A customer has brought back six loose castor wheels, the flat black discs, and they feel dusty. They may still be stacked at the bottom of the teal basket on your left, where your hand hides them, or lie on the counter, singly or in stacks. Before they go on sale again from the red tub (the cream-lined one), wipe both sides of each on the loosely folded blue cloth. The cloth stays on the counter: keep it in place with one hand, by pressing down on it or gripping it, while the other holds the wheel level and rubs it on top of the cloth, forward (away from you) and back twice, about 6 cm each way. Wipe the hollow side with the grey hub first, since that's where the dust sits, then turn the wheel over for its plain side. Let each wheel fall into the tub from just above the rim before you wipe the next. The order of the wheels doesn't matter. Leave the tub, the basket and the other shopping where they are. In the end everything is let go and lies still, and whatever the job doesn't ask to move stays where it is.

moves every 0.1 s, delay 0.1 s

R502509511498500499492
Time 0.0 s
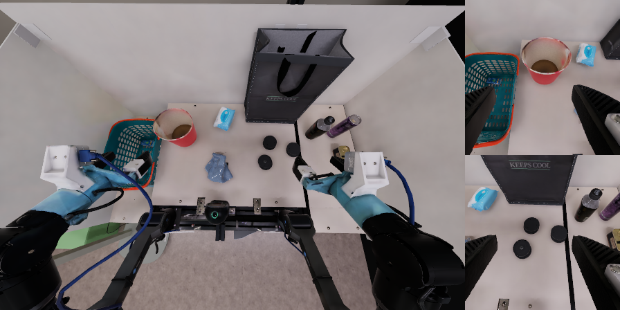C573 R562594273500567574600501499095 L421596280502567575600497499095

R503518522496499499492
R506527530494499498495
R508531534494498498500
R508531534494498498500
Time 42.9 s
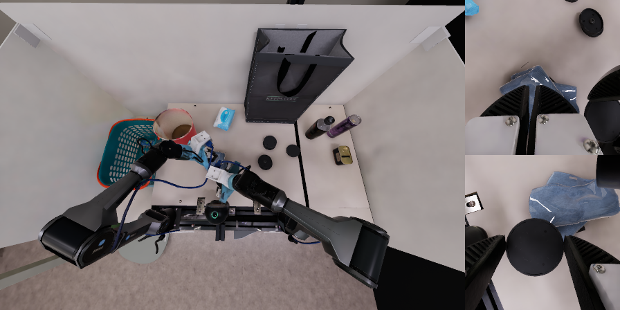C573 R487650266465592516537498593074 L477652293557581516557475422006

R496499501 L507497501513511488500
R496499501 L507498501513509488500
R496499501 L506499501513508489500
R497499501 L505500502511507490500
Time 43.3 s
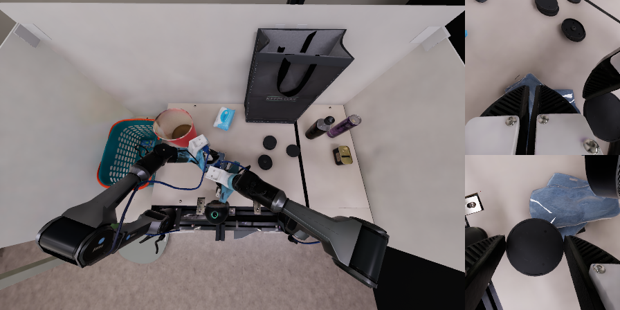C573 R486650266465592516537498593074 L480652293569570519544480413006

R498499500 L504501501509506491500
L503502501505504494500
L502503500502502497500
L500503500
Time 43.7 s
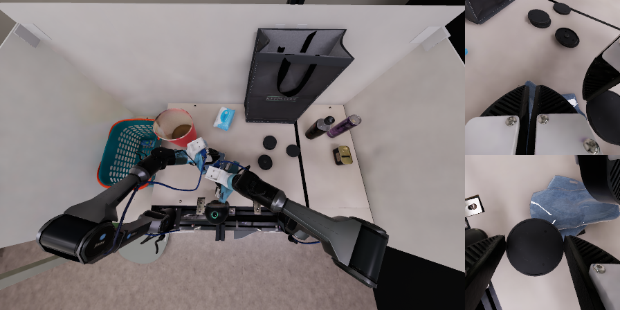C573 R486650266464592516537498593074 L481651293575563521538485409006

L500503500
L500503499
L500503500
L499503500
L499502500
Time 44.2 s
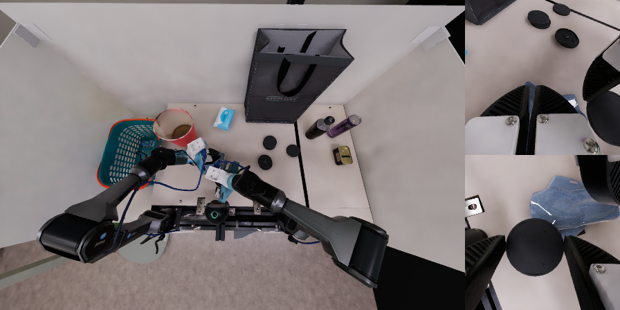C573 R486650266464592516537498593074 L481652293575563521538484409006

hold
hold
hold
R497500503 L498500503
R493500506499500499490 L495500506
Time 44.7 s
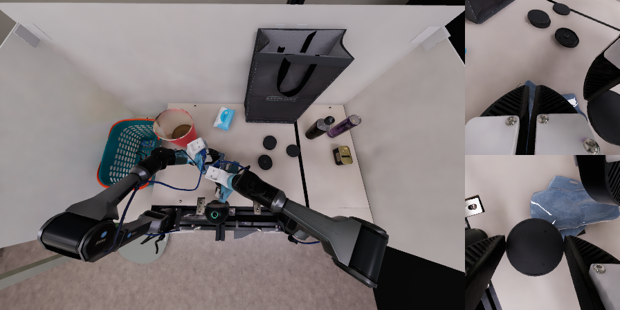C573 R486649266464592516537498593074 L481652293575563520538483409006

R494507505 L495507506
R498513502 L497513505
R502518499 L499516503
R503520499 L500516501
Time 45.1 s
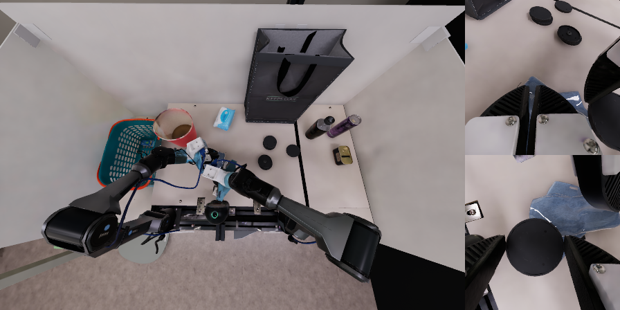C573 R483651268464592516537498593074 L480656294576563519538483409006

R504517499 L499511502
R503515499 L499509503
R503513499 L498507503
R503513499 L498507502
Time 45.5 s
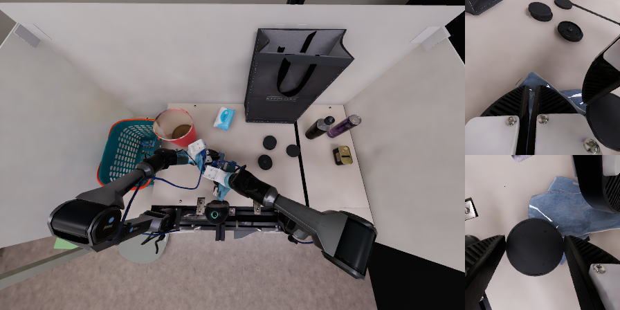C573 R483655268464592516537499593074 L480659294576562519537483409006

R504513499 L498508502
R504513499 L498510501
R504510498 L497508502
R504508499 L497507500
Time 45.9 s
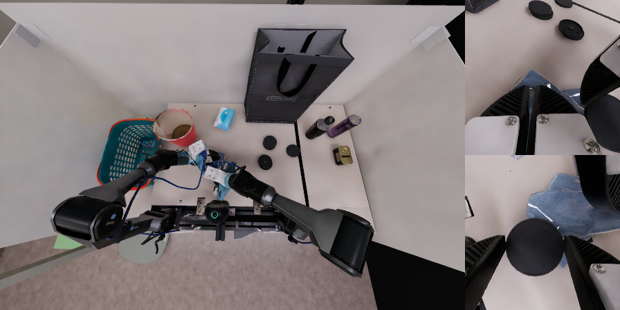C573 R483658268464592516537498593074 L480660294576562520537483409006

R504508498 L497506498
R505507498 L497506498
R505506498 L497505499
R505506498 L497505499
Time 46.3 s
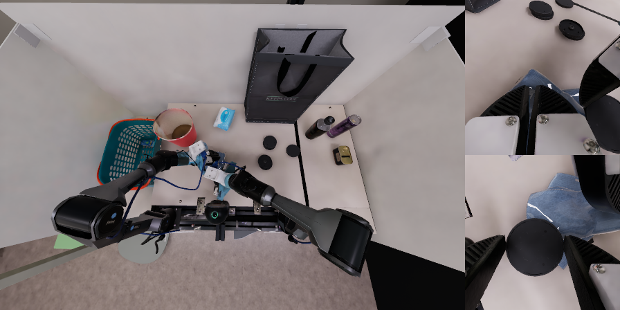C573 R483658268463592516537498593074 L480661294576561520538483409006

R505506498 L497505499
R505506498 L497505499
R505505498 L497505499
R504505498 L497505499
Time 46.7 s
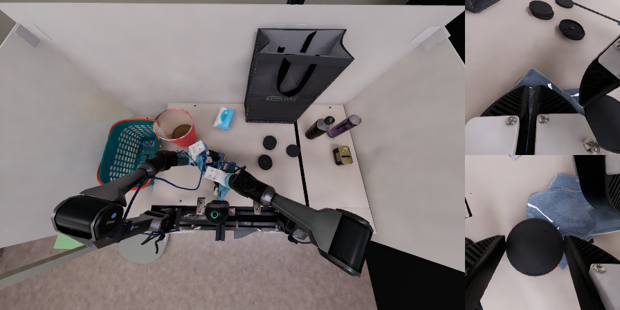C573 R483659268463592516536498593074 L480661294576561520538483409006

R504505498 L497504500
R504504498 L498504500
R504504498 L498503500
R504504498 L498503500
R504504498 L498503500
R504503499 L499503500
R503503499 L499502500
R503503499 L499502500
R503503499
R503503499
R503503499
R502502499
R502502499
R502502500
R502502500
R502502499
R501501500
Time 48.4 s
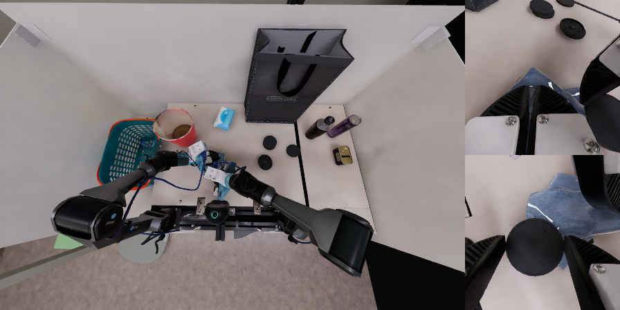C573 R483659268463591516536498593074 L480661294576562521538484409006

R502502500
R502501500
R501501500
R501501500
R501502499 L500502500
R501503499 L500504500
R501503500 L500506500
R501504500 L500508499
R501504500 L500507499
R501504500 L500507500
R501503500 L499507500
R501504500 L499507500
R501504500 L499507500
R501503499 L499507500
R501503500 L499507500
R501504500 L499507500
R501504500 L499507500
R501503500 L499507500
R501503500 L499507500
R501503500 L499507500
R501503500 L499507500
R505498508 L500507500498499501500
R509493517 L500507500
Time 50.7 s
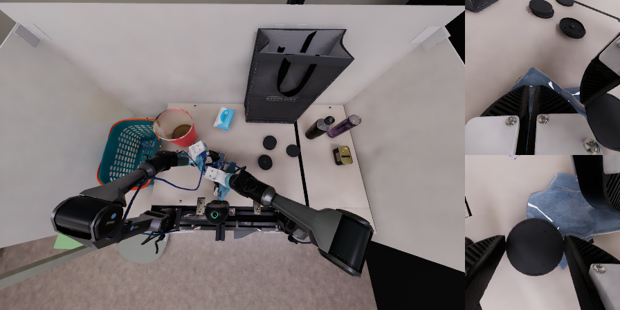C573 R483659268463591516536498593074 L480661294576562521538484409006

R510492525 L499507500
R509492529 L500506499
R504491529 L501503498
R500492526502501502490 L503498497
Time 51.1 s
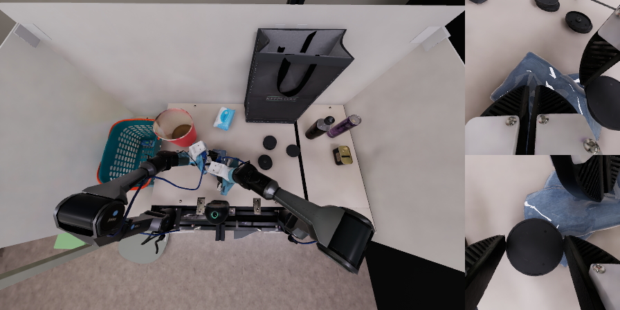C573 R488658273465593512536501593074 L478665295573565522541485410006

R498492525503501503490 L505496497500502497500
R497492523505501503490 L505496496500502497500
R496492524505502503490 L505495496500502497500
R496492526506502503490 L505496496500502497500
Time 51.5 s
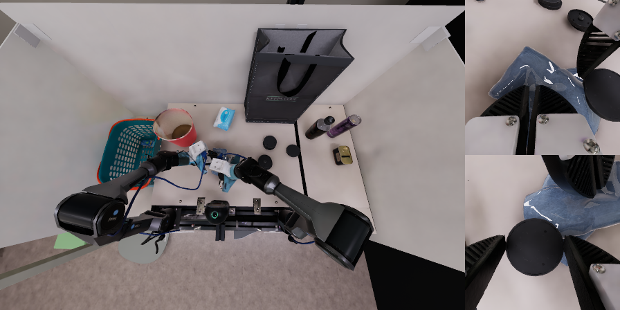C573 R489658274466593510535503594074 L478665295573565522541485410006

R496492527506502503490 L504496497
R495491529506502503490 L504497497
R495491529506502504490 L503497498
R494492527507502504490 L502498499
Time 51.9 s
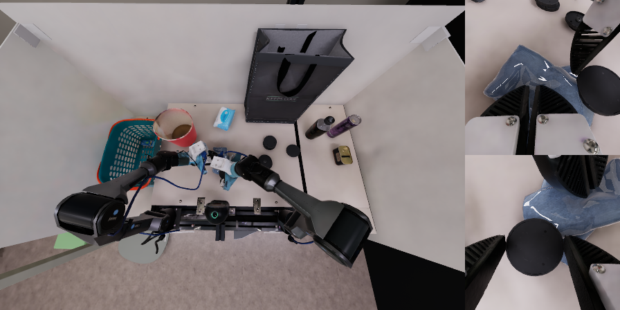C573 R490658276467594508534504594074 L478664295574564521540483410006

R493492525507502504490 L502499499
R491492524507502504490
R491492522507502504490
R491492520507502504490 L498500503
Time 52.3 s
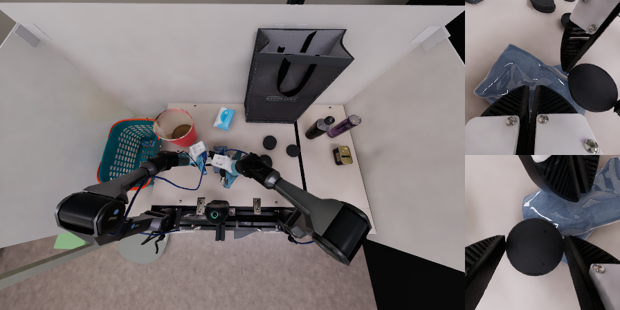C573 R490658278466594509535504594074 L480664294575563519538482409006

R491492519507502504490 L498500503
R491492519507502504490 L498500503
R491492519507502504490 L498500503
R491492519507502504490 L498500502
R491492518507502504490 L498500502
R491492518507502504490 L498500502
R491492518507502504490 L499500502
R492492517506501504490 L499500502
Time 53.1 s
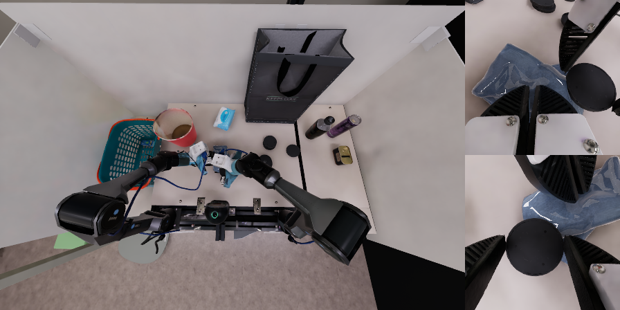C573 R490658278466594509536504593074 L479664294575563520538483409006

R492492516506501503490
R492492516506501503490
R492492516506501504490
R492492516506501504490
R492492516506501503490
R492492515506501503490
R492492515506501503490
R492492515506501503490
R492492515506501503490
R492492515506501503490
R492492515506501503490
R492492515506500503490
R492492515506500503490
R495493508506500503490
R498495501506500503490
R499491498506500503490
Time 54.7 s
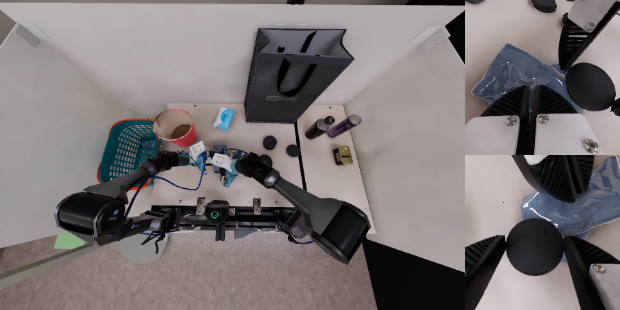C573 R490658279466593511536502593074 L479664294575563520539483409006

R499487496505500503490
R503478494503500502490
R505468494503499502490
R514455495504499503490
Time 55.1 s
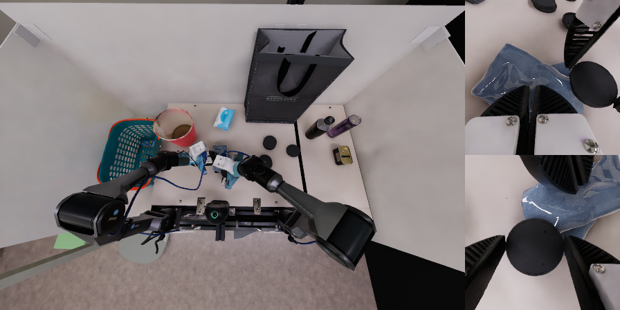C573 R493657276468594511538502593074 L479664294575563520539483409006

R521444498505499504490
R525444500505499505490
R525447500506498505490
R513460502506497505490
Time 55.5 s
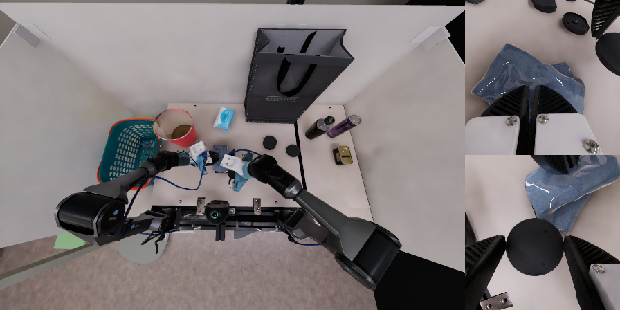C573 R504646274469594510539503592074 L479664294575563520539483409006

R500470503506497505490
R492476504506498506490
R490477505507498506490
R489477505507498506490
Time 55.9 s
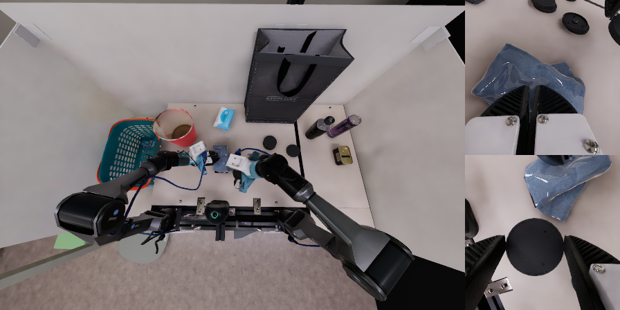C573 R507644273469595510538503592074 L479664294575563520539483409006

R489478505507498506490
R490482504505498505490
R493488503504499504490
R495494502502499502490
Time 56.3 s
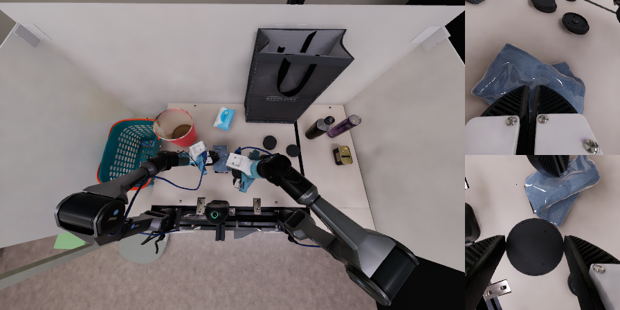C573 R505640274465593514537500593074 L479664294575563520539483409006

R497498501
hold
hold
hold
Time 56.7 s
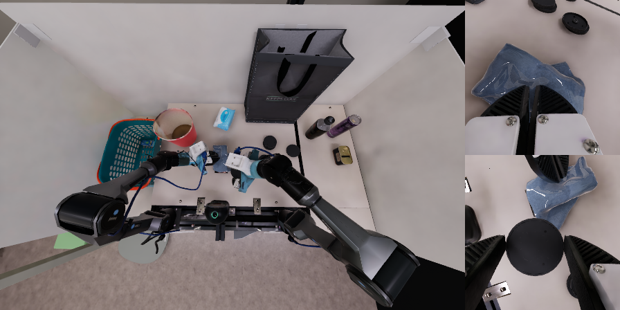C573 R504639275464592515537499593074 L479664294575563520539483409006

hold
L500494500
L500488500
L500475500
L501463501
L503458505498498500540
L505460505496496500540
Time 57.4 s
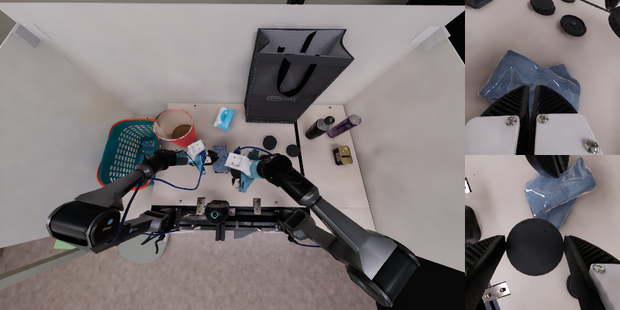C573 R504639275464592515537499593074 L478657294573565520539484409019

L507467505493494502540
L508473505491493502540
L509479507489491503540
L509482509488490504527
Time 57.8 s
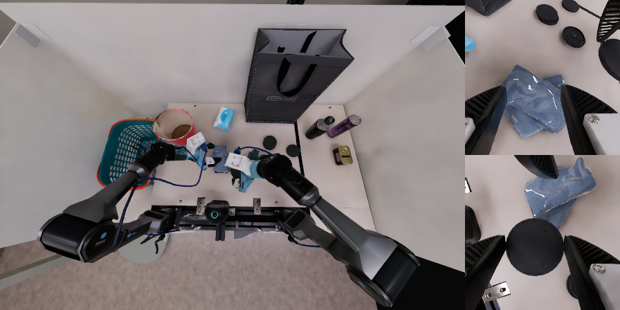C573 R504639275464592515537499593074 L480649297569570519546478414082

L509486510487488505512
L508490510487486506500
L506494510486485507500
L505496510486484508500
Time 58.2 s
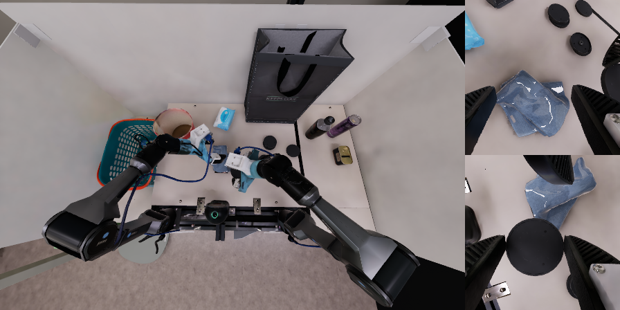C573 R504639275464592515537499593074 L482646300560578518560472425094

L504498511487483508500
L503499510487482509500
L501501510488481509500
L500501510488480510500
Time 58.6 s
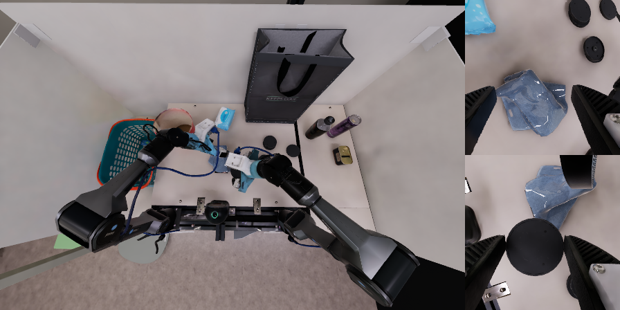C573 R504639275464592515537499593074 L482647303547587516575470442094

L498502509489480510500
L498503509490480510500
L497504508491480510500
L497505507492481511500
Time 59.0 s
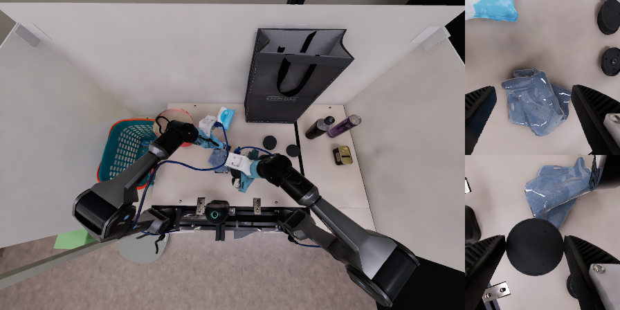C573 R504639275464592515537499593074 L481650306532594514589475463094

L498507505494482510500
L498509504495483510500
L499512503496485508500
L500514503497488507500
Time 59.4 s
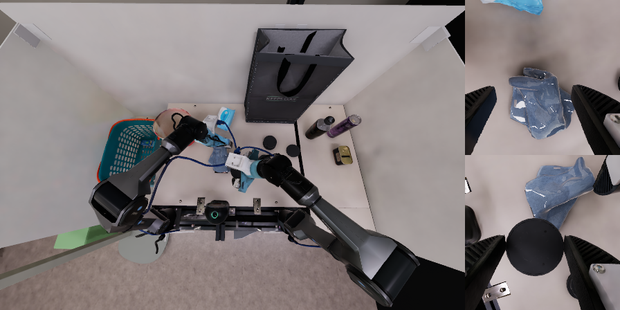C573 R504639275464592515537499593074 L480654307517598511597486481094

L501518502498492504500
L502521502500496501500
L503522502
L504522502
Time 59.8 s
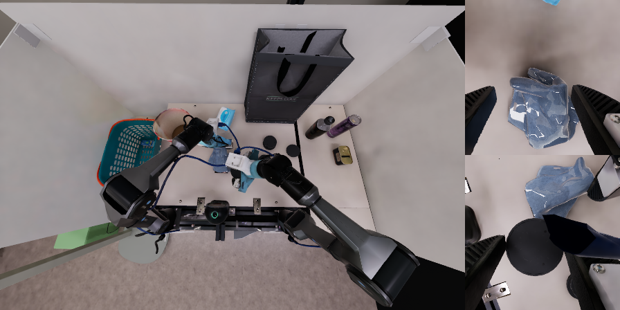C573 R504639275464592515537499593074 L480662307512599510599490487094

L504518502
L504513503
L504508503
L504504502
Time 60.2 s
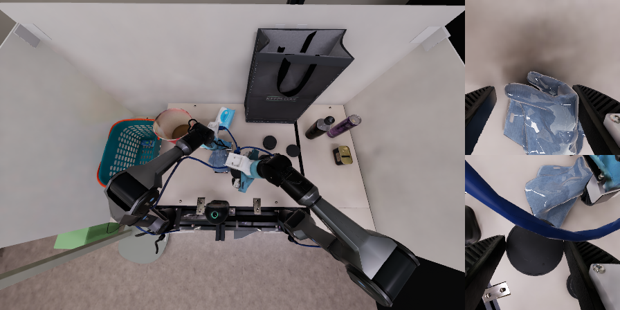C573 R504639275464592515537499593074 L480668307512599510599489487094

L503501502501499499460
L503499501501499499460
L503498501501499499470
L503498501501499499480
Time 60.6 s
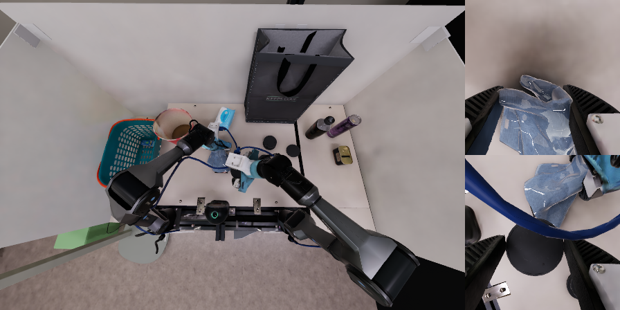C573 R504639275464592515537499593074 L480669307512599510599489487071

L503498501501499499480
L503498501501499499480
L503498501
L502499501
